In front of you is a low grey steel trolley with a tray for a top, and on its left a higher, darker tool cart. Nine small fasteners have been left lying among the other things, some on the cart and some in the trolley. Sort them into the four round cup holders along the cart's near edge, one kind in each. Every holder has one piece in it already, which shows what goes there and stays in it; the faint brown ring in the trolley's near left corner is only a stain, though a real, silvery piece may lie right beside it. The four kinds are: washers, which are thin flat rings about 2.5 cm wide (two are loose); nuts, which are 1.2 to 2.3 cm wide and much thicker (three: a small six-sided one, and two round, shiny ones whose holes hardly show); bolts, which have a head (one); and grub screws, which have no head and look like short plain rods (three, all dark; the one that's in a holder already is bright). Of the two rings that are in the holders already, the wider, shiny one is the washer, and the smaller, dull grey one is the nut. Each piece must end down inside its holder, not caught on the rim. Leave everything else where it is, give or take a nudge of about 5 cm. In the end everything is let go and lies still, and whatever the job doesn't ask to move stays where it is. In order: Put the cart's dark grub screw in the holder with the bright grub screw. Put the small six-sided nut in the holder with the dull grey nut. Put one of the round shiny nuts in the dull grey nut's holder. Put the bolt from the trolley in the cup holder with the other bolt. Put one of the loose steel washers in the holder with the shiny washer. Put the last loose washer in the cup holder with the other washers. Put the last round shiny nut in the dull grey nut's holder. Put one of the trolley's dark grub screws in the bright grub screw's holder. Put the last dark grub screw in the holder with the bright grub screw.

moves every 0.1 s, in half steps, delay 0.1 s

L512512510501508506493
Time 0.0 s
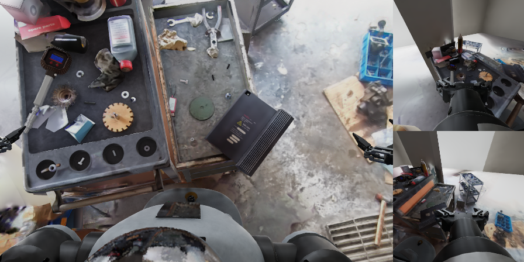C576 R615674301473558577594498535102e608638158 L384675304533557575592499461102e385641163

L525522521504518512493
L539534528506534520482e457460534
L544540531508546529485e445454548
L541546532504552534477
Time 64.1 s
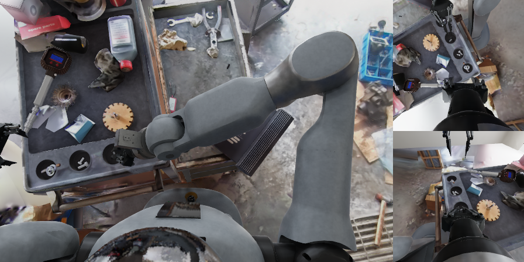C576 R441711287437577503504500600013e568614310 L386687284501600499473499404070e402544225

R585468589495528497500
R594480597494534494500
R596486598494536494500
R597492597494540494500
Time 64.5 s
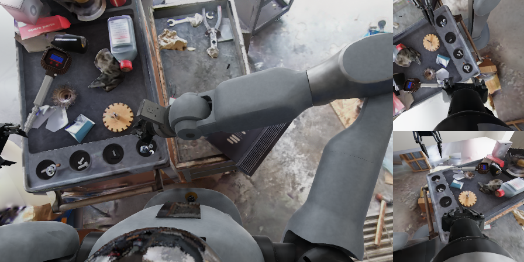C576 R460705307441580514528504596013e586607303 L386687284501600499473499404070e402544225

R598496599493542496500e557462463
R596496598493544496505e545460467
R599496605493548493505
R597498604493548493505
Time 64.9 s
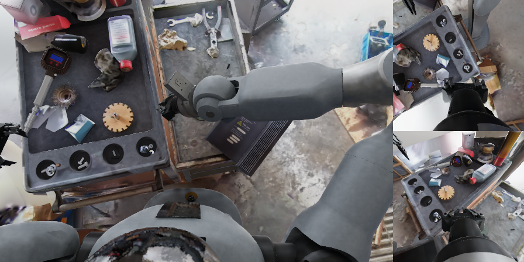C576 R479705327451583526557508582016e597603297 L386687284501600499473499404070e402544225

R597498604493548493500
R598498602493550493500
R597498604493550493500e508478488
R597504604493550493500e499480494
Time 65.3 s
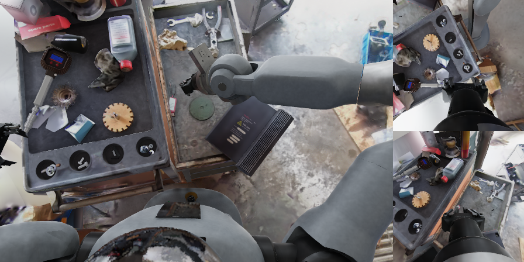C576 R496705344464587534579509560019e601601294 L386687284501600499473499404070e402544225

R599508608495550492500
R595524600494550494500
R592536598493548493500
R587560590490546493505
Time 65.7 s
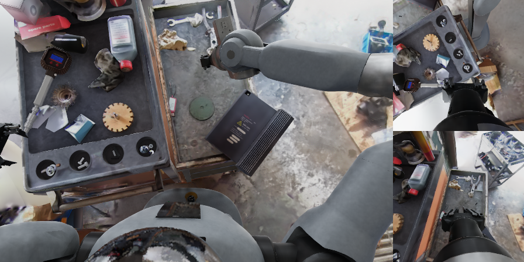C576 R517710366484591539597507525019e600602295 L386687284501600499473499404070e402544225

R584570588492546495505
R575594572493542493500
R562608562494540494500
R547624542493536496500e462602530
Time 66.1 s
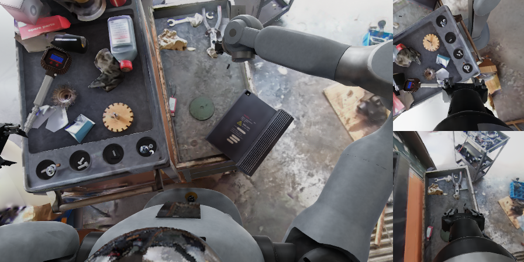C576 R530724380497593538600504498023e594610300 L386687284501600499473499404070e402544225

R539630532493534496500e460612524
R520624518495528497500
R510610511495522497500
R504580505497512498500
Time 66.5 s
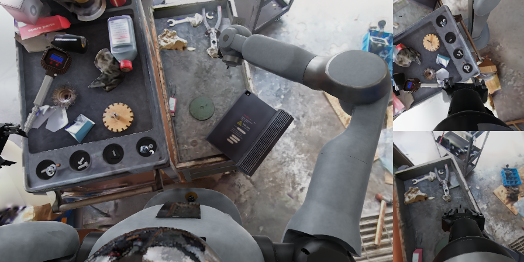C576 R536750386508594533597500476023e585629305 L386687284501600499473499404070e402544225

R505556503498506499500
R503526502
R502510501e502514497
Re507508497
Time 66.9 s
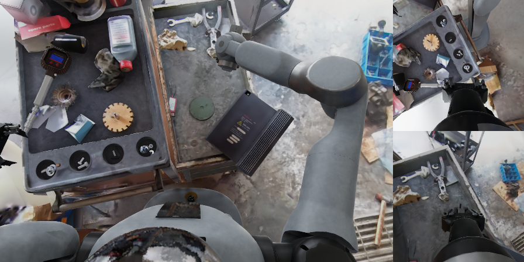C576 R536757386510594532596499473023e581635306 L386687284501600499473499404070e402544225

hold
hold
hold
hold
hold
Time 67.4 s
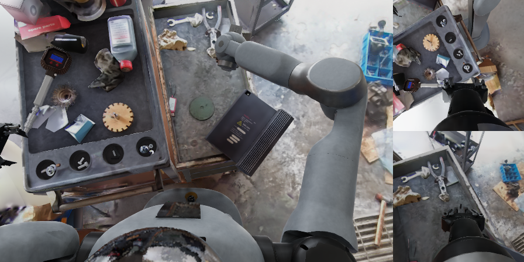C576 R536757386510594532596499473023e581636306 L386687284501600499473499404070e402544225

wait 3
R502512504
R503526509
R502534508
R498534506
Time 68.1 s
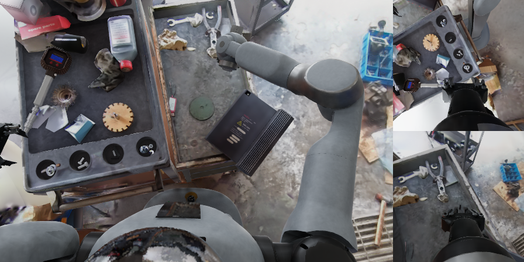C576 R537760387510594532596500473023e580638306 L386687284501600499473499404070e402544225

R498522503
R497514501
R497506501502500501477
R497504498502500501477
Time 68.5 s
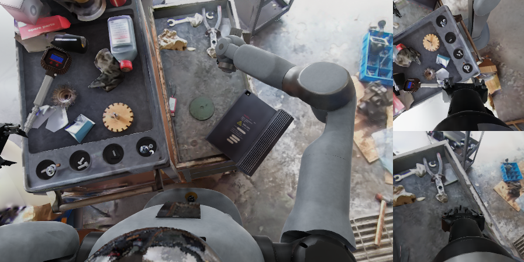C576 R537764388510594532596500473019e578641306 L386687284501600499473499404070e402544225

R498504496500500500486
hold
R497492498
R497484498
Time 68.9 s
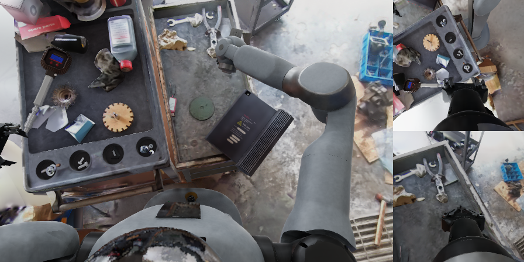C576 R537764388510594533596500472006e579640306 L386687284501600499473499404070e402544225

R496460499
R499440502
R495454504
R493480503
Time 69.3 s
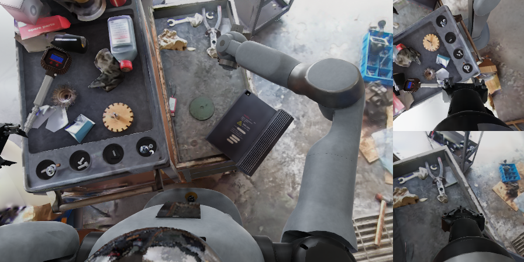C576 R538756388510594533596499472006e581637306 L386687284501600499473499404070e402544225

R495498497
hold
hold
hold
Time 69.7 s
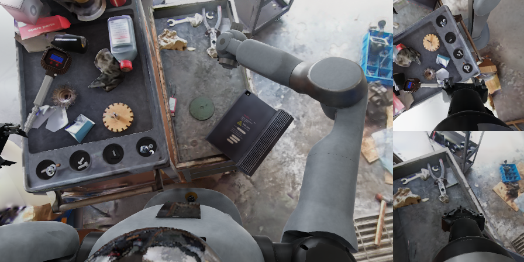C576 R537756388510594532596500473006e582635306 L386687284501600499473499404070e402544225

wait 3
R500476500500496500496
R498450499502492501496
R492408497503484502496
R485384490505476503496
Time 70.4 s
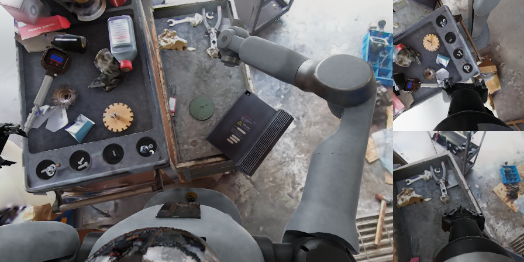C576 R537747387507594533598500478006e586629304 L386687284501600499473499404070e402544225

R471370479507470504496
R461372465507466504496
R441384447507460507496
R432392436507458507496e550446463
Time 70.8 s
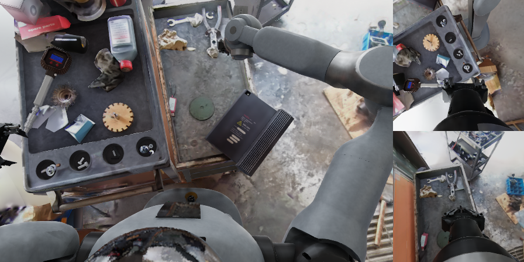C576 R532725382498593537600503498006e595616300 L386687284501600499473499404070e402544225

R421416420507456507496
R411430413509454508496
R406452403507452507496
R402464401508450505496e506466487
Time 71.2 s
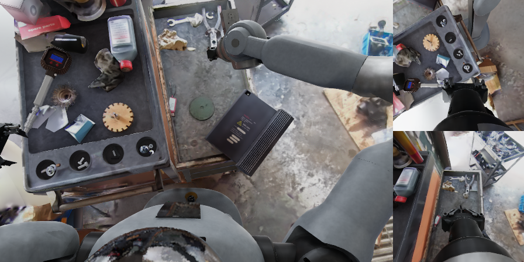C576 R516709367482590540596507529006e603608294 L386687284501600499473499404070e402544225

R400480397508450505496e496470495
R403490396508450505496
R402498393507448507496
R404500395507448507496
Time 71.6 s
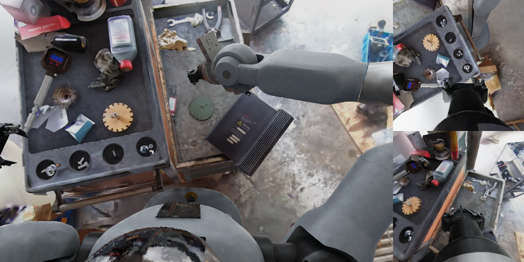C576 R494704345462586535576508564006e602603294 L386687284501600499473499404070e402544225

R402504393507450507496e464482519
R401504392507450507496e450478525
R406504396509452504496
R405502397507454504496
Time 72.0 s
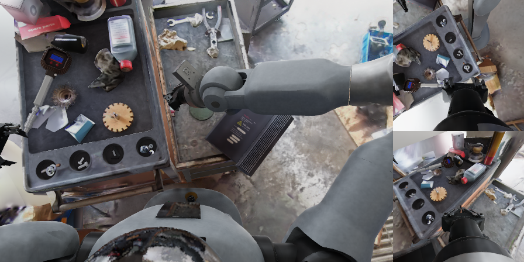C576 R477705327449582526553506585006e596601297 L386687284501600499473499404070e402544225

R402504393506456506496
R403506396506458506496
R403510392507460504496
R401510395507462504496
